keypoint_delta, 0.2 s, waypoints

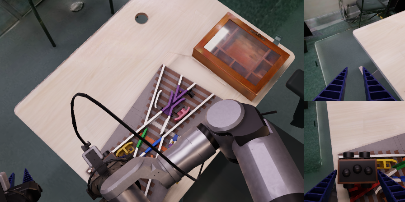R -131 953 129, -34 86 39, 75 0 66, 87. L -365 910 111, -27 58 77, 94 0 33, 33. Camera 1024, 0 94 34, 100 0 0

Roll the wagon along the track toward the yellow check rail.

R500500500503500503497500497 L500500500504500502495500498
